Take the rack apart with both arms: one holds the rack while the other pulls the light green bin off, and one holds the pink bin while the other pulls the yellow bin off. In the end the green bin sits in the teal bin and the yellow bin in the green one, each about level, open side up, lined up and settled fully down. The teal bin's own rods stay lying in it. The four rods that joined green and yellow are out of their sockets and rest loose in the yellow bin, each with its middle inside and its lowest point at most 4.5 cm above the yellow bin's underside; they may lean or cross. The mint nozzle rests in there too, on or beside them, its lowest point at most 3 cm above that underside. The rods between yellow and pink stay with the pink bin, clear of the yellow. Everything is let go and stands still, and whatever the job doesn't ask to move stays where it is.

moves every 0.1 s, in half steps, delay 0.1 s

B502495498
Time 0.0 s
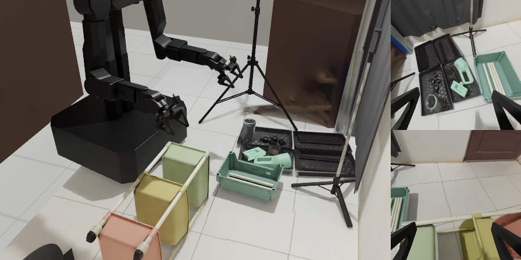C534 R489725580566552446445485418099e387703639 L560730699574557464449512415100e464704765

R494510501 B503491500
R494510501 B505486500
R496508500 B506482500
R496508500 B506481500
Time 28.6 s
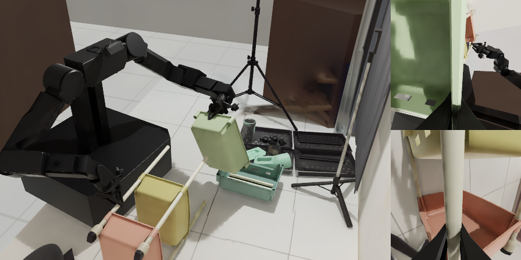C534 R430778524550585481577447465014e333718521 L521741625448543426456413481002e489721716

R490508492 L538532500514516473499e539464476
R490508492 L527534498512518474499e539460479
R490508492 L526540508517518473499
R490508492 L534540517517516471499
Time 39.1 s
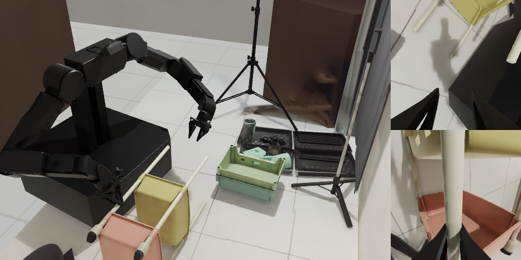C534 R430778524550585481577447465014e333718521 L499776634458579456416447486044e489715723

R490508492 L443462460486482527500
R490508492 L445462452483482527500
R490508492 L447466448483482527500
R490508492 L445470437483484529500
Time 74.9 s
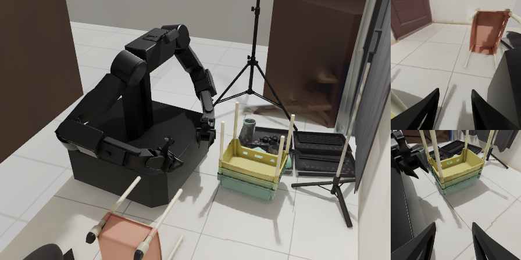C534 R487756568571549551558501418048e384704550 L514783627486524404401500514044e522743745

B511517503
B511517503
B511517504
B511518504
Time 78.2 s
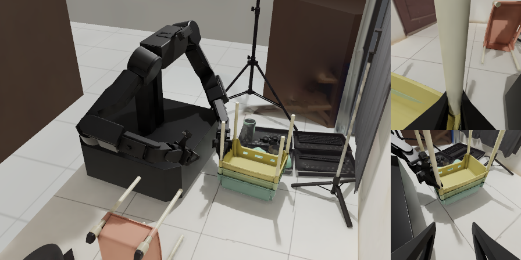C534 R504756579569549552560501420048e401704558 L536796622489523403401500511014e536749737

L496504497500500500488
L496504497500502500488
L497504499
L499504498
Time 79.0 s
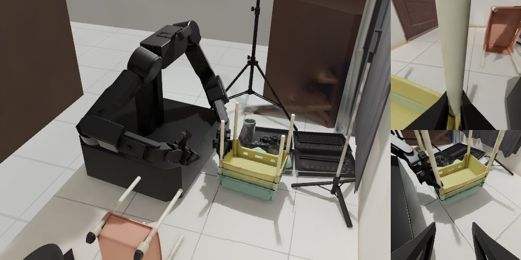C534 R504756579569549552560501420048e402704558 L536795622489517402401502512014e536749736

L498518510492498506490
L499516512494498505490
L499516512
L496512511
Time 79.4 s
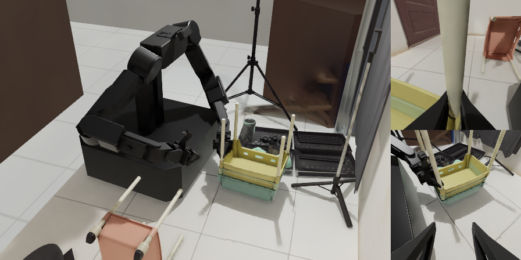C534 R504756579569549552560501420048e402704558 L536794621489509401401501511014e536749735

L497490508505500502490
L495464504507500501490
L495434504503500501490
L495414504498500501490
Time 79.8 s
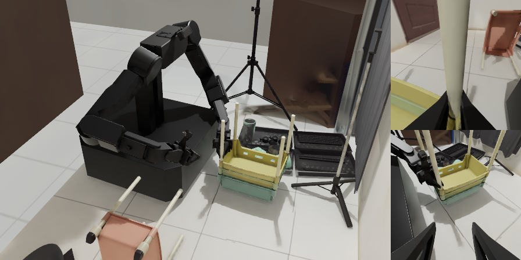C534 R504756579569549552560501420048e402704558 L536794622489517402401501512014e536749736

L499428498494500501490e514488525
L501452497491500500490e512492512
L501480502
L502484504
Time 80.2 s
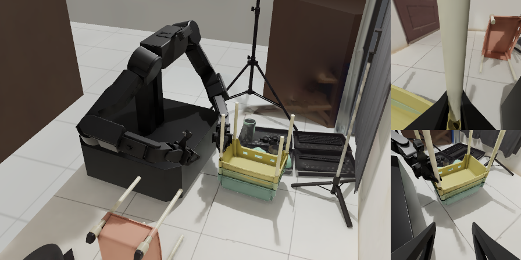C534 R504756579569549552560501420048e402704558 L535786622489517402401500511014e537747740

L501482502
L501482502
L501488502
L503492501
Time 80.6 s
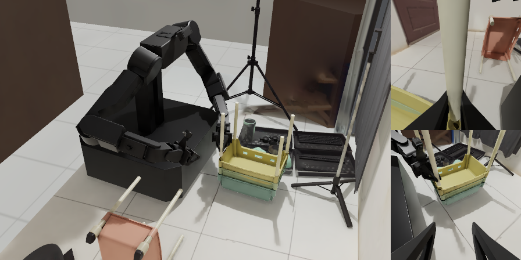C534 R504756579569549552560501420048e402704558 L535784622489517402401500511014e538747741

L502496499
hold
hold
hold
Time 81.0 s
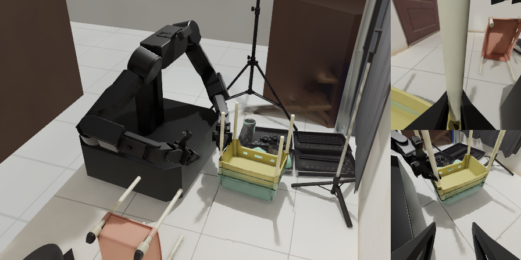C534 R504756579569549552560501420048e402704558 L535784622489516402401500511014e538747741

hold
L511504506507490501490
L522508510516480501490
L521506517518476505490
L514506520519474507490
L513504518520472506490
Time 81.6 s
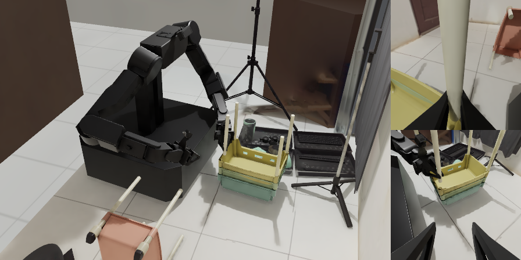C534 R504756579569549552560501420048e402704558 L541785624503528404400499497014e535748743

L514500516519472507490
L512498512519472507490
L511502510519474507490
L503498503517474508490
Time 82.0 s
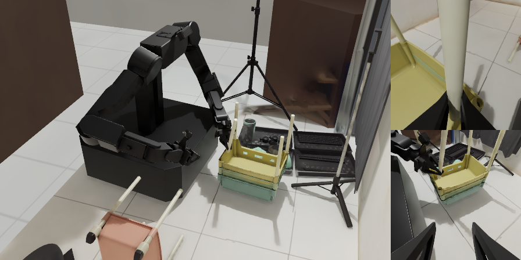C534 R504756579569549552560501420048e402704558 L547787629522546414403498475014e530750746

L503500503518474509490
L499502503517476512490
L503506503518476511490
L503508503519476513490
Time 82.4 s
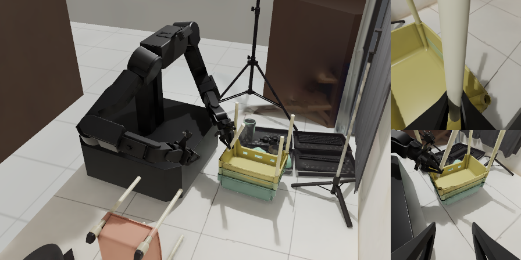C534 R504756579569549552560501420048e402704558 L550789632533561428410497456014e526753743

L501510502520476515490
L501512502519476518490
L500512500519478518490
L504514500519478518490
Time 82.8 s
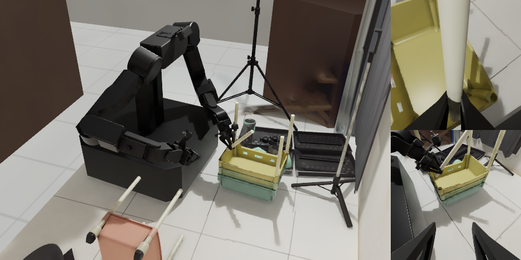C534 R504756579569549552560501420048e402704558 L550792635536578448421496439014e523755735

L508518498519478518490
L515520500521476517490e512504450
L513524500524476518490e515500447
L512526497524480518490
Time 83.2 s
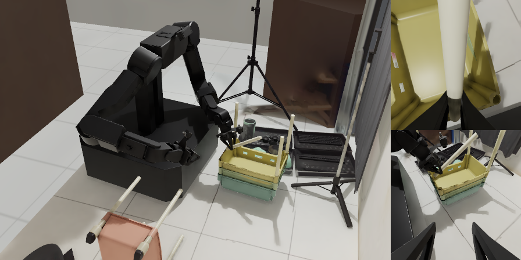C534 R504756579569549552560501420048e402704558 L552793636532587464432495427014e524756728

L504530494523480520490
L505534496523480522490
L511536495524482524490
L513542494523482525490
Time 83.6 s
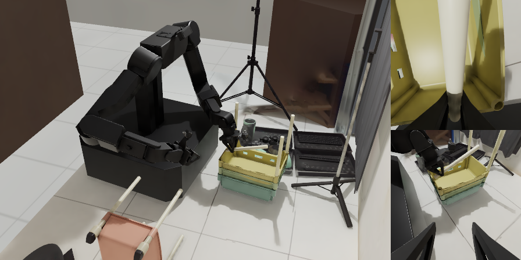C534 R504756579569549552560501420048e402704558 L552797636521596482442497418014e527755718

L512546492522482527490e534480445
L504554494521484532490e538476445
L515552495525490526490
L504566494522490527490
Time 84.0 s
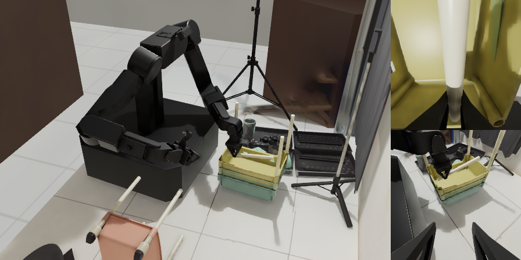C534 R504756579569549552560501420048e402704558 L555804634501600497453498412014e533751707

L496572495519492527490
L499564507518492520490e521478455
L502554510512494512490e525478469
L511542510512500501490
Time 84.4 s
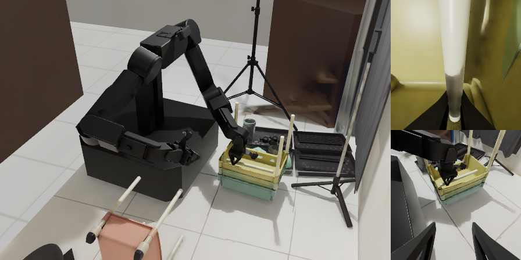C534 R504756579569549552560501420048e402704558 L554814632486599503457497410014e536748699

L496540511509500505490
L487536506507500506490
L489528501505500506490
L494526501505498506490e511488482
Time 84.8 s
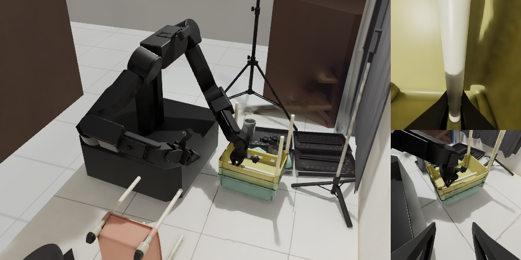C534 R504756579569549552560501420048e402704558 L554820633484598507456500410014e538745696

L498522501504498505490e514486483
L505520506506502499490
L498522505
L492518502503500503516
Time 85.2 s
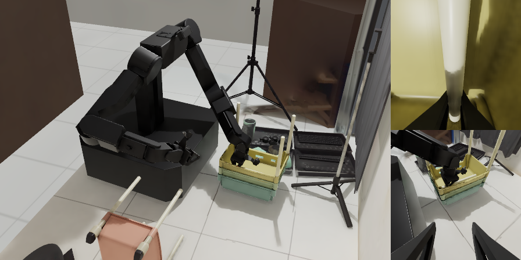C534 R504756579569549552560501420048e402704558 L555822633482598508458499409014e540744694

L491510500503500503516
L493506499503500501513
L495506498
L495506498
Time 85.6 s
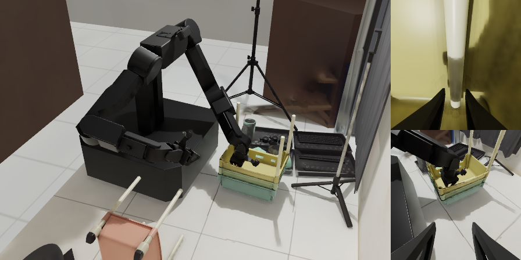C534 R504756579569549552560501420048e402704558 L555823633482598508458500409028e539744693

L495506498
L496504500
L498504501
L501504502
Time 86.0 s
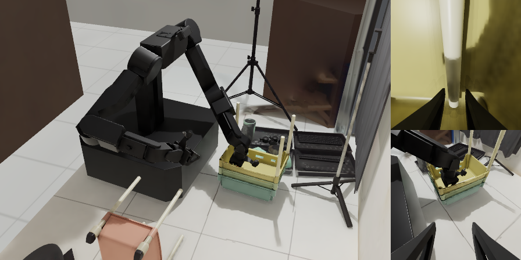C534 R504756579569549552560501420048e402704558 L554824633481598509458500409028e539744692

hold
hold
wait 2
L497474499
L496446500
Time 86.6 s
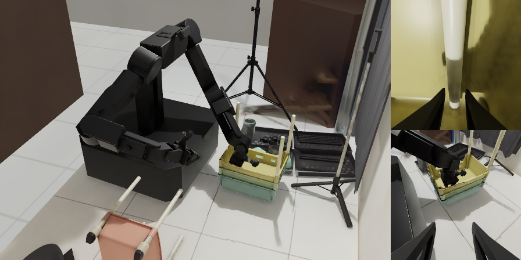C534 R504756579569549552560501420048e402704558 L554823633480597510459501409028e539744693

L500424491491506491500
L501422497490506487500e540488543
L497422497488506488500e547478540
L505444496492510488500
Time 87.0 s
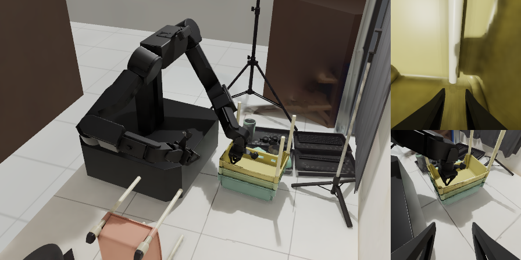C534 R504756579569549552560501420048e402704558 L552811634483598508460501408028e543743698

L505444491485510478500
L498442501481510469500
L489438505477512469500e532484545
L484444508479512468500e533482538
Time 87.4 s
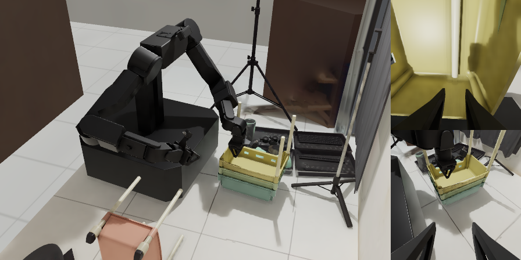C534 R504756579569549552560501420048e402704558 L555799633501600499457500410028e548740703

L491438504481516463506
L489434496476514467506
L486438502479514468505
L488438508479512468500
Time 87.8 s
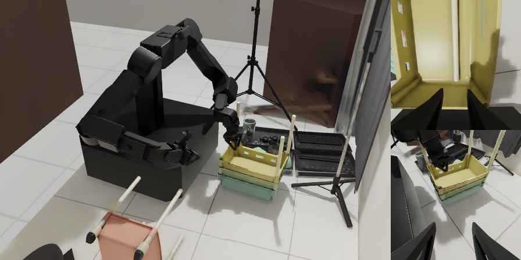C534 R504756579569549552560501420048e402704558 L555788633526596486452500412033e552738709

R507510519502496499500 L491432509480512472500
R515518537504492498500 L495424509481512473500
R516516539503492497500 L496440506486512480500
R517520545503492497500 L496444511489510485505
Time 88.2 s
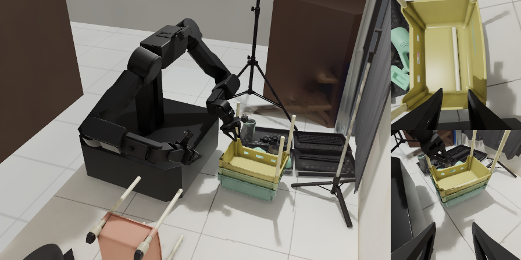C534 R506758583569548555562501421048e403708559 L556774634545585472447500415034e556735712

R521524554503488497500 L500436515489508485505
R527524569506486495500 L506424513488510484500
R519516546505492496500 L502444510490508489500e515486517
R516518543503492497500 L498450514493508494500e511492524
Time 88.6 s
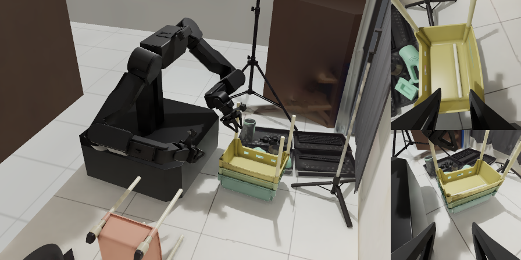C534 R510762593566544560567502426048e407717561 L558761635553577464443501418038e562728712

R519524551503488497500 L500450524495506498500
R528526566506488495500 L511430524491508491500
R521522545505492497500 L511440515491506491500
R517524541504492498500 L505454529493508494506e500502548
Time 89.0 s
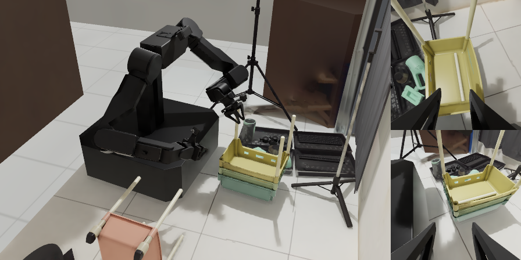C534 R513765604563540566572501431048e412725565 L560750638556572459441500420038e565723716

R522532543502492499500 L507456543496508495506e495510571
R527534558507490497500 L513450560493504499500
R518528543505492497500 L508460540494504496500
R519528535504494500500 L509466547493506499500
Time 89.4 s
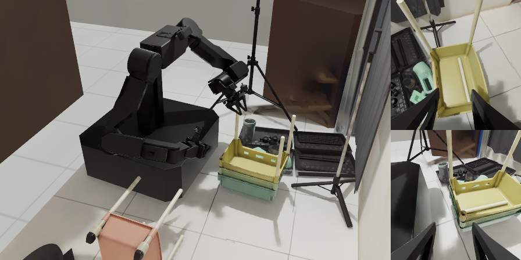C534 R517769614559536572577501436048e417733569 L563742645557569456437502422044e566722726

R519532542502492499500 L514472559495506498500e492490587
R527534558505490497500 L521470583497504497500e488484611
R518528543504492500500 L506486559
R520528537503492501500 L503490558
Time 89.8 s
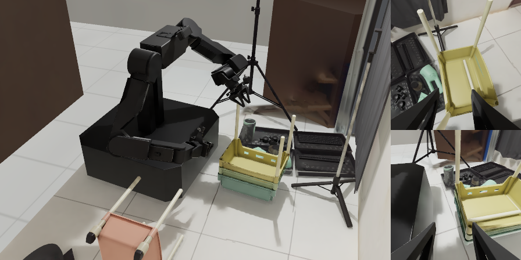C534 R520773624555533576581501441048e423739573 L567737655556568453435501424044e566718741

R521532541502490499500 L505492562496506500500
R527534558506490499500 L511498585
R518530543504494500500 L509496566
R519530540504492500500 L505494557499504503500
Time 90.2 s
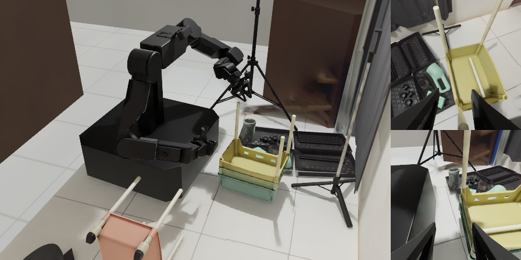C534 R524777633551530581584501446048e430745578 L571737667556567451434501425044e561714759

R520534544502490499500 L504494560499508503500
R527534554504490498500 L518492586
R518528543504492500500 L510494564500500500500
R513528533503494501500 L500494548
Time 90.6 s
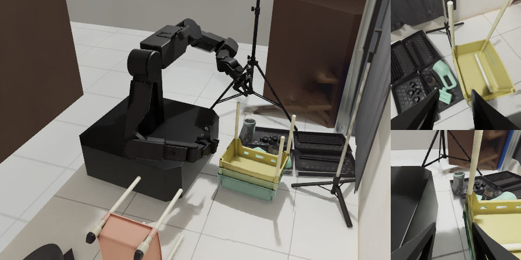C534 R528781643546526585588500452048e437749582 L574736679554567449432501427044e555706775

R513528527501494502500 L501494544500504500500
R513524529501494502500 L500496544
R513522523 L502496539
R509518515500496500500 L497500528
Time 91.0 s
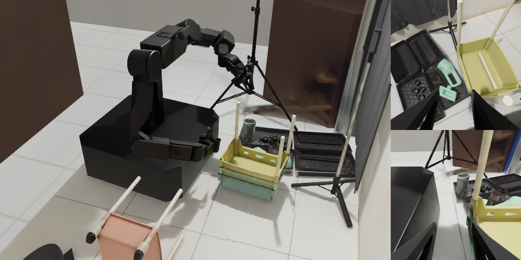C534 R531784649543524587590500456048e443751585 L576736686554567449431500428044e549699784

R506518513 L498500523500502500500
R507518510 L498500523
R507516510501498502500 L499502522
R505516511 L498502521
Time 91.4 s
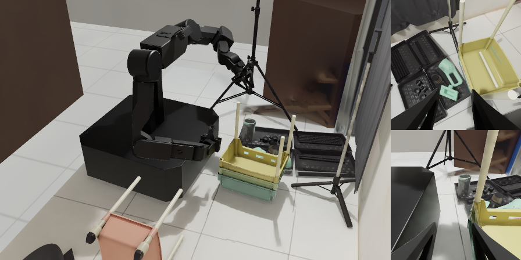C534 R532785652541523588591500458048e445752586 L576735690553566447430500429044e546694789

R507518510498496501500 L498502521
R503514507 L498504521
R503512503 L498504514
R502510499 L497504508
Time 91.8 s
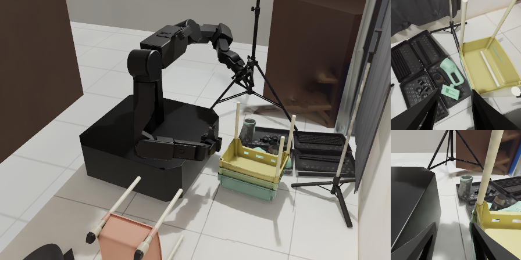C534 R532786654540522589591500459048e447753587 L576735692554566447430500429044e545691791

R502510499 L496504506
R502510499 L496504506
R502510499 L496504506
R502508499 L497504503
R502506499
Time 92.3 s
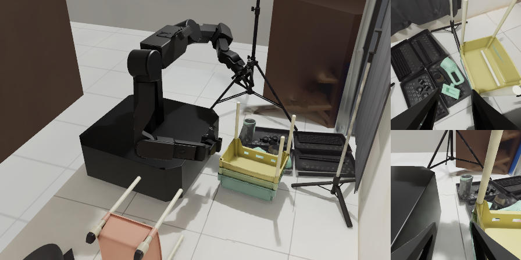C534 R532787654540523589591500459048e448753587 L576735693553566448430500429044e545691791

R500504500
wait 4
B504502500
B508505500
B512508500
B515510499
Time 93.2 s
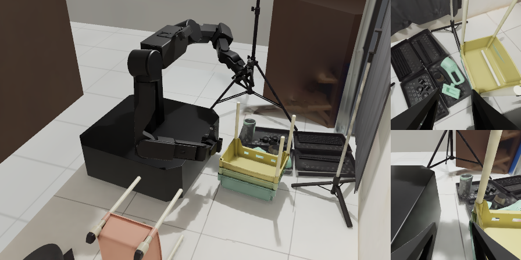C534 R533787654539523589591500459048e449753587 L577735693553567448430500429044e545691791

B516511499
B516511500
B516511500
B515511500
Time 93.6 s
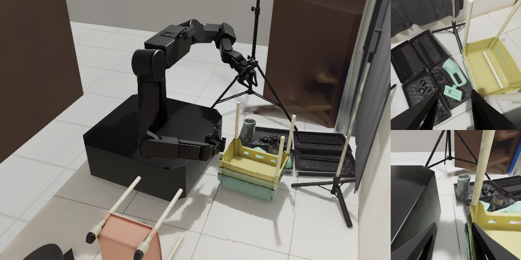C534 R538787655540523589591500459048e453753588 L582735694553567448430500429044e550691792

B515511500
B515511500
B516511500
B516511500
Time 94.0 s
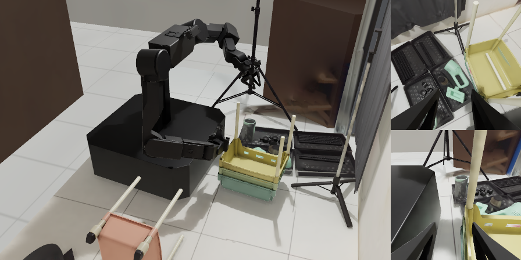C534 R542787656540523589591500459048e457753589 L586735694553567448430500429044e554691793

B516511500
B516511500
B516511500
B515511500
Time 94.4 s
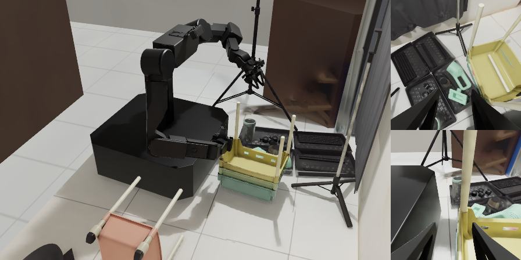C534 R547787657540523589591500459048e462753589 L591735695553567448430500429044e559691793

B512508500
B508506500
B504503500
hold
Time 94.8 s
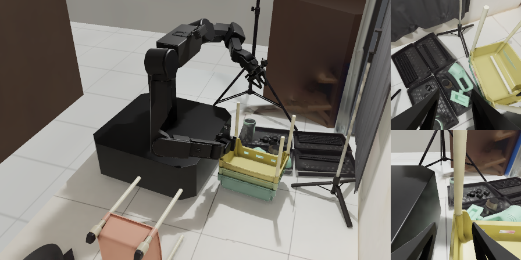C534 R550787657540523589591500459048e466752590 L594735696553567448430500429044e562691794

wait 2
Re511488475
Re522474452
R494504492e532462437
R501504482e536458435
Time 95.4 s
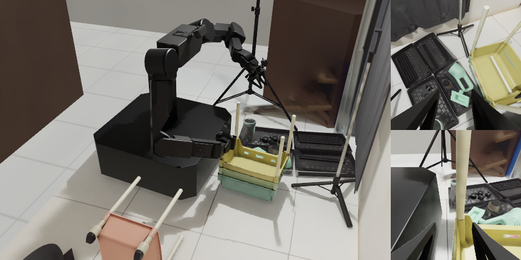C534 R551787659539522589591500460048e469750586 L594735696553567448430500429044e563691794

R500502496e543456440
R495504504e551454443
R495506498e555448442
R495506489e558444444
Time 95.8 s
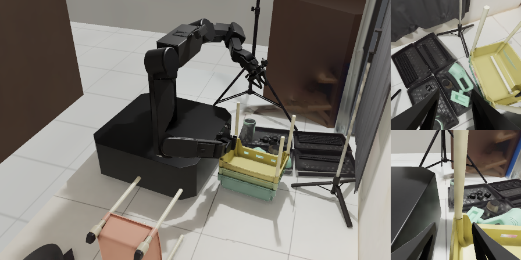C534 R551787659539522589592500460048e476744578 L594735696553567448430500429044e563691794

R496506491
R496504495
hold
R496502500
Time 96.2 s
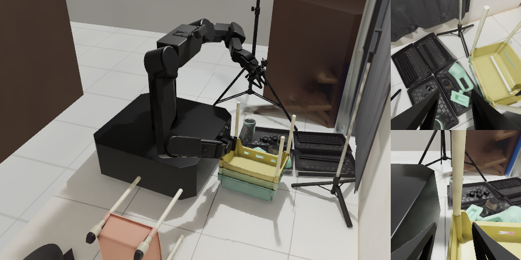C534 R551788658539523589592500460048e481739573 L594735696553567448430500429044e563691794

R500502496
R503500497
hold
hold
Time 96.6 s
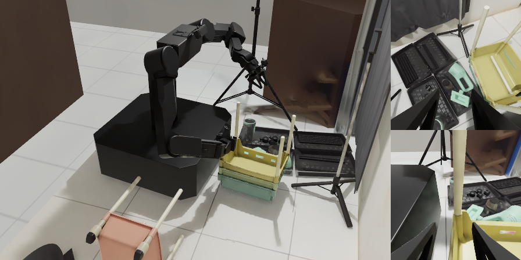C534 R551788658539524589592500460048e482738571 L594735696553567448430500429044e563691794

hold
hold
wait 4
R510506517
R520510535
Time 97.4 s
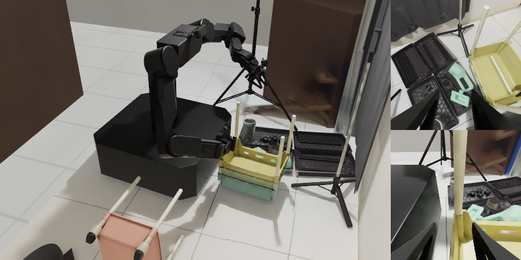C534 R551788658539524589591500459048e483738572 L594735696553567448430500429044e563691794

R533514557500502500495
R542516580503502501495
R535516570
R527528554501500502491
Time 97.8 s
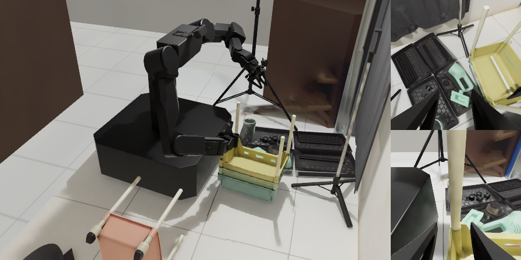C534 R556788667540523589591500459043e487741577 L594735696553567448430500429044e563691794

R526540541498502501491
R518550529498502501480
R508554518501500502485
R501544506497500504492
